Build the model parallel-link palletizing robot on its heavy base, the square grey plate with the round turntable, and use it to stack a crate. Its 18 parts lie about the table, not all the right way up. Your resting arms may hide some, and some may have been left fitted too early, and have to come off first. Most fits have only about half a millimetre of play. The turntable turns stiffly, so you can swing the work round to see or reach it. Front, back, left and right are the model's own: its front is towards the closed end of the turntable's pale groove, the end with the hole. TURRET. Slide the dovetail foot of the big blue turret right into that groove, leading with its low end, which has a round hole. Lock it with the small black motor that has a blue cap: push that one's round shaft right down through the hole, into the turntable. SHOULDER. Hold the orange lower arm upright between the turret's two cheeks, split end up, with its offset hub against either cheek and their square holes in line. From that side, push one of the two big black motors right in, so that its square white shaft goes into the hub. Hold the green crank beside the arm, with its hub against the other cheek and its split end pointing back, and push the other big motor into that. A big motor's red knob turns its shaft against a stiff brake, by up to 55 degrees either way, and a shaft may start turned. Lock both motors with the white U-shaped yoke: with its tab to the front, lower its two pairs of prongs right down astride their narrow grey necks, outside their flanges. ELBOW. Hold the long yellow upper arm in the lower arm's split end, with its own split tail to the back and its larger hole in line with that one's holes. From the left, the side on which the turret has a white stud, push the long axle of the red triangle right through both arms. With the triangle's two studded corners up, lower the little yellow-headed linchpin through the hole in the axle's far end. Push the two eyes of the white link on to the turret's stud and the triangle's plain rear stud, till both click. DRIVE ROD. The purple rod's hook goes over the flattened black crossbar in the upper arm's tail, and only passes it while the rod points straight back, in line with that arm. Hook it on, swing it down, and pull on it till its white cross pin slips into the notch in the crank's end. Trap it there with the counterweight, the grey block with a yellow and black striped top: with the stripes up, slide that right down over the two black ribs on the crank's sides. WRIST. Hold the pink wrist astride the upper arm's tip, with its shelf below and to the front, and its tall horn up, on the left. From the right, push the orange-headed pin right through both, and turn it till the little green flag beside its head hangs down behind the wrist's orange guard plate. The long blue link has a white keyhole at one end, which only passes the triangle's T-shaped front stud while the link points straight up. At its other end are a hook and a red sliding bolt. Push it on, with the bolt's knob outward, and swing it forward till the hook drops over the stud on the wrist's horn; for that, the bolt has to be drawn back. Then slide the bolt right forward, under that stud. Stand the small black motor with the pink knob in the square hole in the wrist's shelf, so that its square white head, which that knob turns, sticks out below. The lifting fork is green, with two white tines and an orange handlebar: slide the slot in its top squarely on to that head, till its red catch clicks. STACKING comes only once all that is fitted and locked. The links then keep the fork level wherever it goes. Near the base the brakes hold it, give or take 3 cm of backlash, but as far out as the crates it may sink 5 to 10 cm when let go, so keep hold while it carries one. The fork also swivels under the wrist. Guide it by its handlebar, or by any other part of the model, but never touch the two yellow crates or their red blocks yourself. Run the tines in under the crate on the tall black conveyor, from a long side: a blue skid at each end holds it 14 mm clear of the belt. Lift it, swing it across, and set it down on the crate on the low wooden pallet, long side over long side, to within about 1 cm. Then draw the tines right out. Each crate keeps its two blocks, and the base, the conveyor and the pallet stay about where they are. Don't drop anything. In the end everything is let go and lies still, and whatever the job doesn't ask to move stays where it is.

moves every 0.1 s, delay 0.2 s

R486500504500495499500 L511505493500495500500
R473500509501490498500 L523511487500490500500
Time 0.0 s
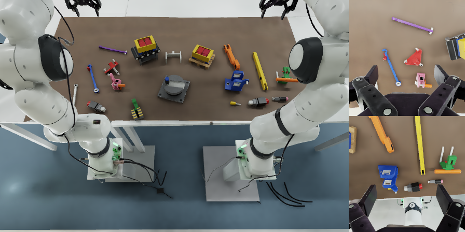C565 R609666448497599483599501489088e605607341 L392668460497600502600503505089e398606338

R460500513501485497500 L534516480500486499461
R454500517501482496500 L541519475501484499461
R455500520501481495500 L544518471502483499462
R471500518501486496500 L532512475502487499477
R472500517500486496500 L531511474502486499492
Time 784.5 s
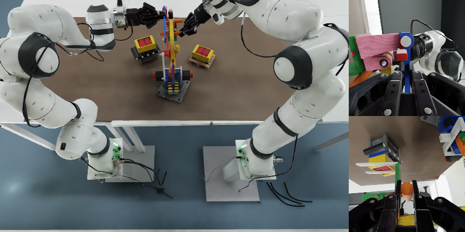C565 R502683446430571492503492400019e593609343 L487659451600498504498400493010e388608344

R501499499 L502500498
R501499499 L502500498
R501499499 L501500499
R501499499 L500500500
R501498499 L500500500500500500518
R501498499 L500499500500500500518
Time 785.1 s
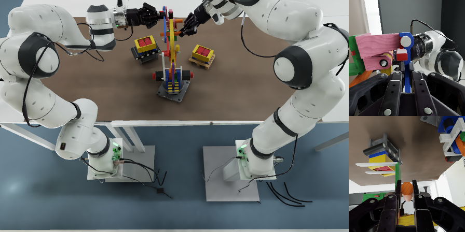C565 R503683446431572492503491400019e593609343 L487659451600498504498400494010e388608344

R501498498 L499499500500500500518
R500498496 L499500501500499501510
R498498492 L497500503
R498497492 L496500504
R498497493 L495501505
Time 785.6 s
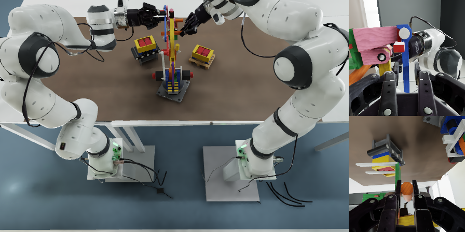C565 R503684447431572494501493400019e593609343 L488659450600497503497400494028e388608344

R498497493 L495501505
R498497493 L497501503
R498498494
R498499496
R498499498 L494501495
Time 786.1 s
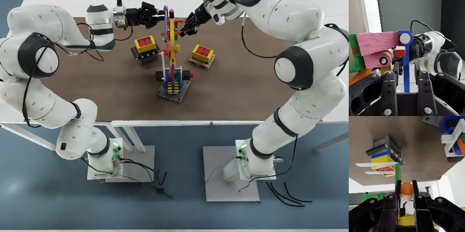C565 R503683446431572494501493400019e594609343 L486659451600498505498400493028e388608344

L486501491
L476501487
L469500483
L465498480
L465497478499502498500
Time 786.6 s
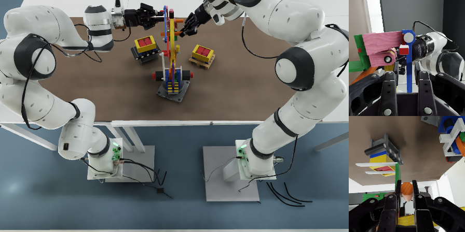C565 R503683445431572494501493400019e594609342 L483660450600500506500400493028e385608342

L463498476501502500500
L462501475502502503500
L461505475506502509500
L461508476509502515500
L461510478511503519500
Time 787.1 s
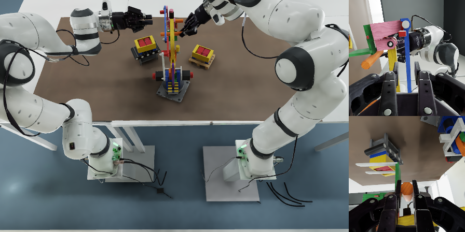C565 R503683445431572494501492400019e594609342 L470659444600502505502401489028e372610335

L461511479512503521500
L462514480512504521500
L462517480511505522500
L463519480511506522500
L463520481510506522500
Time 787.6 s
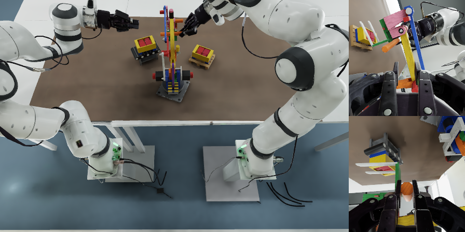C565 R503683445430571494501492400019e594609342 L454661437597525504525409468028e364612322

L463520480510507522500
L462520480509508522500
L462520478509509522500
L461520478508511522500
L461519479508512523500
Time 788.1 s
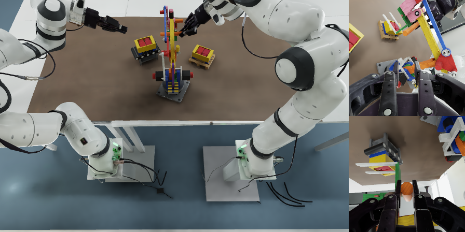C565 R503683445430571493501492400019e594609342 L440665432586551504545428448028e363613312

L460519479508513523500
L459519480507513523500
L459520480507514523500
L458520480505515523500
L458520480505515523500
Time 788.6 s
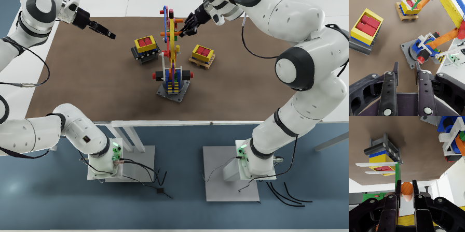C565 R503683445430571493501492400019e594609342 L425668426569572504554453430028e363614304

L457520480503515523500
L457520479503515523500e509498491
L456520479502516524500
L455520478501516524500
L455520478499516524500
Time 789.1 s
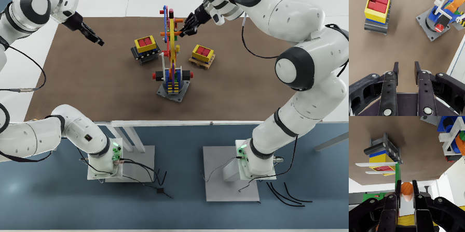C565 R503682445430571493501492400019e594609342 L411672421547588504549478416028e364615299

L457519479498515522500
L467517482497511517500
L472516483496510514500
L474517483496509513500
L475517483495508513500
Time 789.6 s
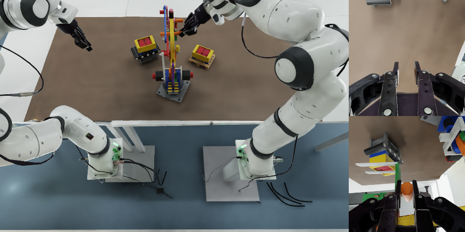C565 R503683445430571493501492400019e594609342 L397674417523597503536495407028e366616295

L478517484495507511500
L482516485495505509500
L484516486495504508500
L484516486495503507500
L484516486495503507500
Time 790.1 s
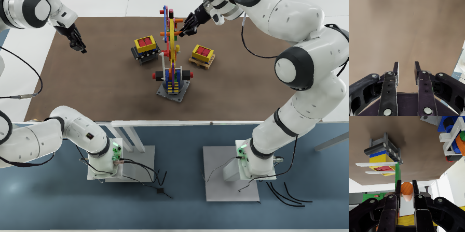C565 R503683445430571493501492400019e594609342 L391675415511599503527500404028e367616293

L484515485494503507500
L484515485494503507500
L487514486494502506500
L490514488495501505500
L492513489495500504500
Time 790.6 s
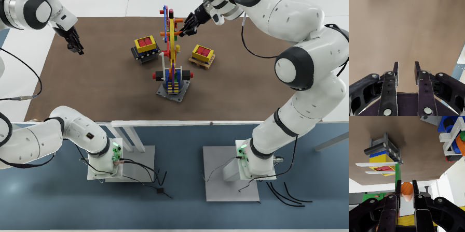C565 R503683445430571493501492400019e594609342 L388676413505600503522501402028e367616292

L492513489495499503500
L492513489495499503500
L492513489495499503500
L494512491495499502500
L496508495497499501500
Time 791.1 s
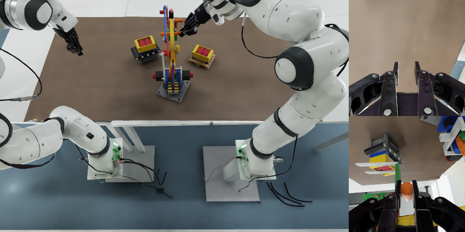C565 R503683445430571493501492400019e594609342 L386677412503600501521501402028e367617292

L498504498
L498501501
hold
hold
L501499502
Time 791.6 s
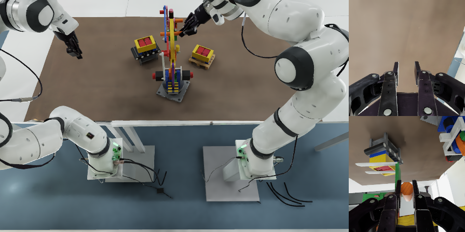C565 R503683445430571493501492400019e594609342 L385680410501600498521498402028e367617292

L501499502
L501499502
L501499502
L501499502
L501499502
L501499502
L501499502
L501499502
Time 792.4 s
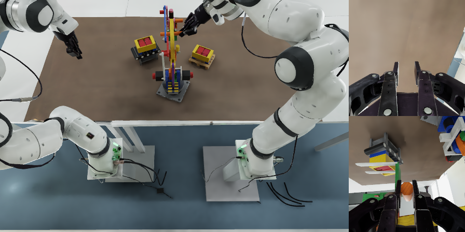C565 R503683445430571493502492400019e594609342 L385680410502600498522498402028e367617292

L501499501
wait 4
R491506499502498500490
R481511498504495501490
R471516495504492501490
R464519493503491501490
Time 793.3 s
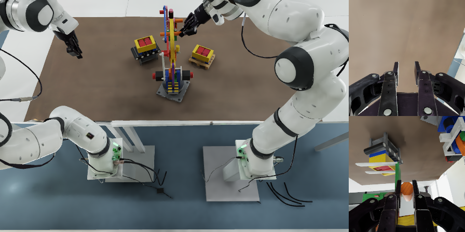C565 R502683445430571493503493400019e593609343 L385680410502600499522498402028e367617292

R460520490501490501490
R458521486500488500490
R459524480499487500490
R461527476499487499490
R472524479498490499490
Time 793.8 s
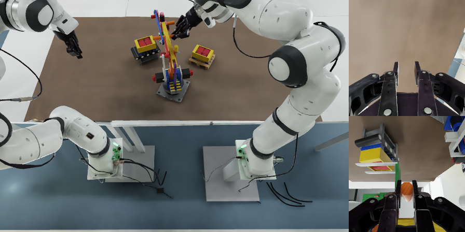C565 R491687444430571490512498401019e590611347 L385680410502600499522498402028e367617292

R476522478498490499490
R481520479498490499490
R482518478498490499490
R486516480498492499490
R488515481498492499490
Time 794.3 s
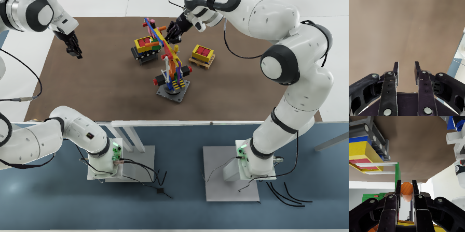C565 R482692439431571483522498402019e585613351 L385680410502600498522498402028e367617292

R490514481498493499490
R491514481498493499490
R492514481498493498490
R492514481498493498490
R492513482498493498490
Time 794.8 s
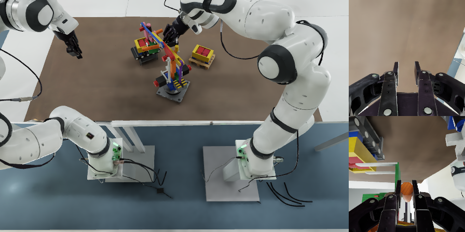C565 R478694436432571480526498404019e584614352 L385680410502600498522498402028e367617292

R493513483498493498490
R496512485498494498490
R498511487499495498490
R499511488499496498490
R500510488499496498490
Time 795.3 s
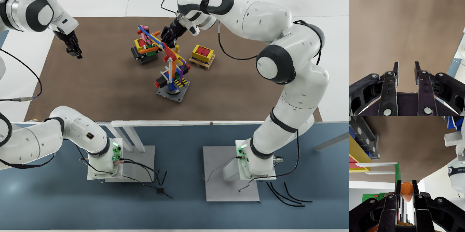C565 R476695434433570478529498404019e583615353 L385680410502600498522498402028e367617292

R500510488499496498490
R500510488499496498490
R501509490498496498490
R503508493499497498490
R504505497
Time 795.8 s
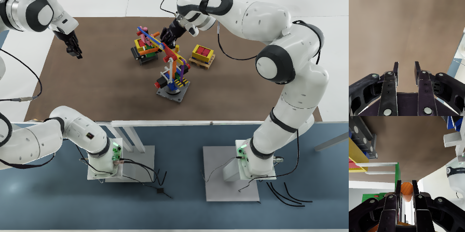C565 R475696432433570476531498405019e582615353 L385680410502600498522498402028e367617292

R504502500
R503500500
R502498500
R502498500
R501498500
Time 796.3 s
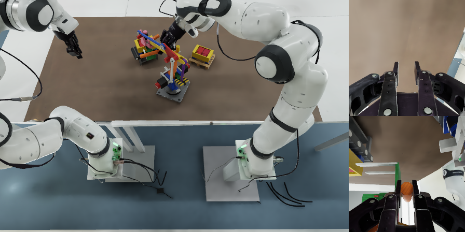C565 R475698431435571474534496406019e582616354 L385680410502600498522498402028e367616292

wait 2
R501507500
R502517499502500499490
R502523499
R501528499
R500528500
R498526502
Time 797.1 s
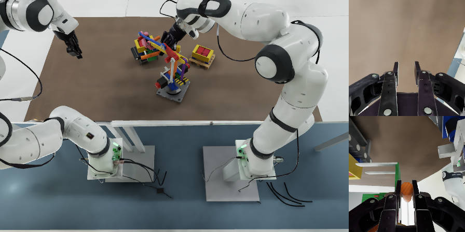C565 R476701430436572474534497406019e582616354 L385680410502600498522498402028e367616292

R496519504
R494516506
R493514508501503501490
R493512508501503501490
R492511511501503501490
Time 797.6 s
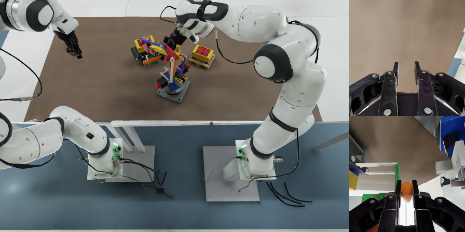C565 R477708429437573473536496407019e581616355 L385680410502600498522498402028e367616292

R491509514501503501490
R490509516501503502490
R489508519501503502490
R489508519501503502490
R489507518501504501490
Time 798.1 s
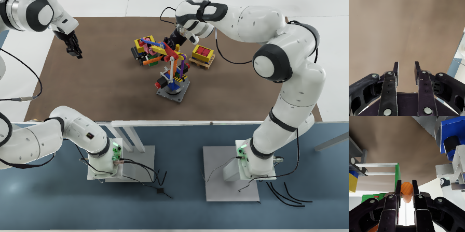C565 R477709429437573473536497407019e581617355 L385680410502600498522498402028e367616292

R489506517501504501490
R489505517501504501490
R489505517501504501490
R489505517501504501490
R490505515500504501490
R491504514500504501490
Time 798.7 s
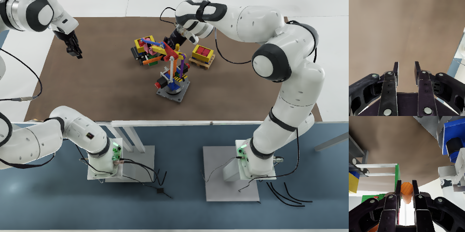C565 R477710430437573473536497407019e581617356 L385680410502600498522498402028e367616292

R492504513500504501490
R492503513500504501490
R492503513500504501490
R491503515501504501490
R490504516501504501490
R489504518501505500490
R488504519501505500490
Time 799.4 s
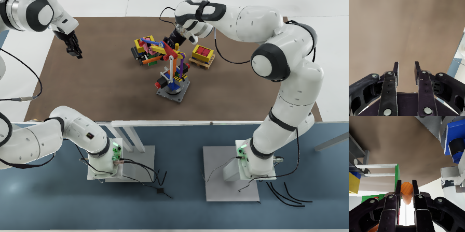C565 R477710431437573473536497407019e580618357 L385680410502600498522498402028e367616292

R488505520501505499490
R488505520501505499490
R488505520501505499490
R488505519501505498490
R490505517501505498490
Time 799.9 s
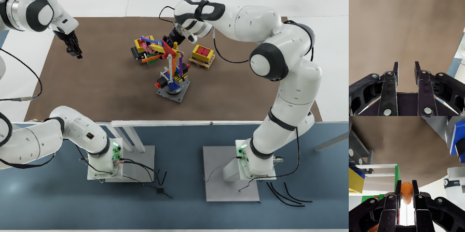C565 R475710434436573474535498407019e580619358 L385680410501600498522498402028e367616292

R491505515501505498490
R492505513501504498490
R493505511501504498490
R494505511501504498490
R494505511501504498490
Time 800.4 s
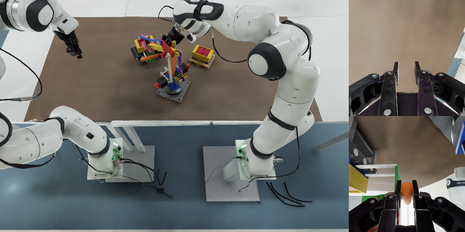C565 R474710435436573475535499406019e579620359 L385680410501600498522498402028e367616292

R495504509500503498490
R496503507
R499502505
R501501503
hold
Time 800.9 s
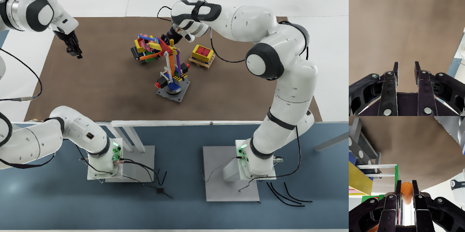C565 R472712438437574477532498405019e578621360 L385680410501600498522498402028e367616292

R502498499
R502498498
R502498498
R502498498
R502498498
R502498498
R502498498
R502498498
R502498498
R502498497
R501498497
R501498497
R501498497
R501498498
R500498501
R499498505
R498498509
R496498512
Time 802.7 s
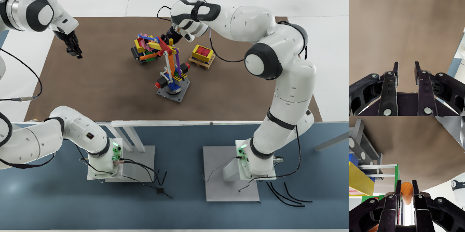C565 R472712439437574477532498405019e577622361 L385680410501600498522498402028e367616292

R495498514
R492499516
R490500518
R488501520500499501490
R488502522
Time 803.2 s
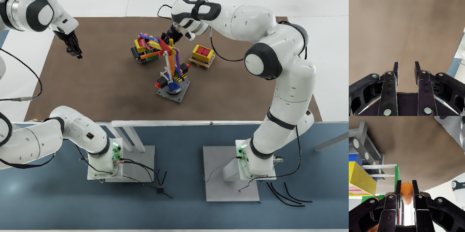C565 R473711440438575478532498405019e577622361 L385680410501600498522498402028e367616292

R487502524
R487502525
R488502525501501500490
R489502523
R489502523
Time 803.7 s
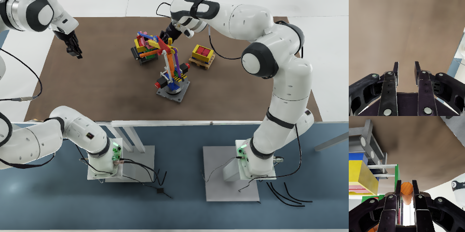C565 R472711443438575476533498406019e576624364 L385680410501600498522498402028e367616292

R489502523
R489502521
R490502520
R491502518
R492502516
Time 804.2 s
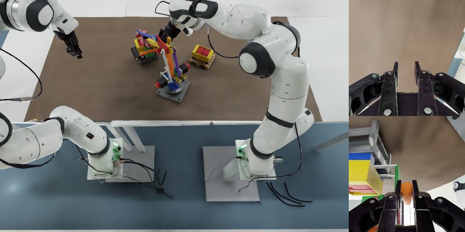C565 R471711446439576476534498406019e575626366 L385680410501600498522498402028e367616292

R493502515
R493501515
R493501514
R494500511
R496500507
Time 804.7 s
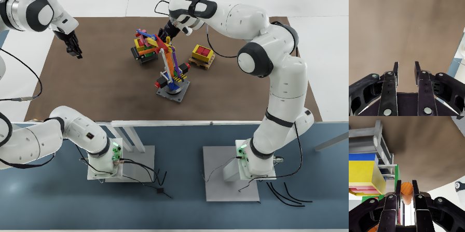C565 R470711448439576477533498406019e574628367 L385680410501600498522498402028e367616292

R498499502
R500498500
R501497498
R501497497
R501498497
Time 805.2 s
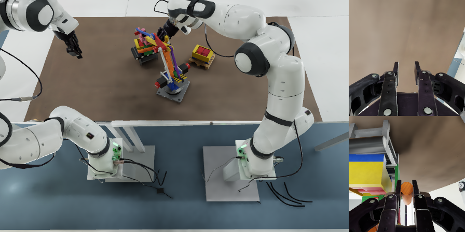C565 R469712451438575478532498405019e573630369 L385680410501600498521498402028e367616292

R501498497
R501498497
R501498497
R501498497
R501498497
R501498497
R502499497
R502499497
R502500497
R502500497
R502501497
R501501497
R501500498
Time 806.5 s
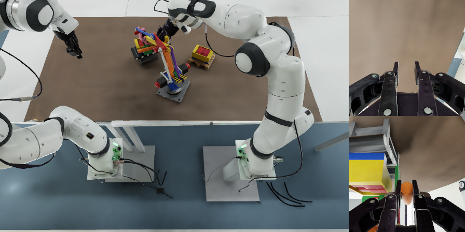C565 R469711451438575478532499405019e573630369 L385680410501600498521498402028e367616292

hold
hold
hold
hold
hold
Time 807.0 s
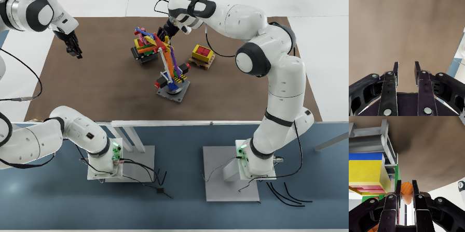C565 R469711450438575478532498405019e573629368 L385680410501600498522498402028e367616292

R499498501
R499496502
R498492503
R498489504
R498484504
R498481504
R498477504
R498475503500500500490
R498479503
